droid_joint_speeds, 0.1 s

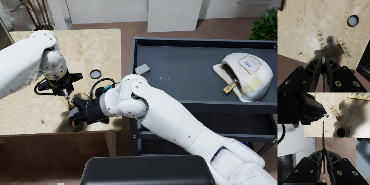R joints -51 -80 34 -89 135 27 -50, 386 219 152, 8 80 -59, -6 -59 -81, 4. L joints 6 -44 8 -76 -161 36 68, 503 265 111, 10 3 -99, 36 -93 0, 8. Camera 4 12 832, 58 -2 -82, -2 -100 1

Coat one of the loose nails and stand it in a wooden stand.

[-0.01, 0.01, 0.00, -0.03, 0.00, -0.01, 0.00, 1.00, 0.00, 0.00, 0.00, 0.00, 0.00, 0.00, 0.00, 0.98]
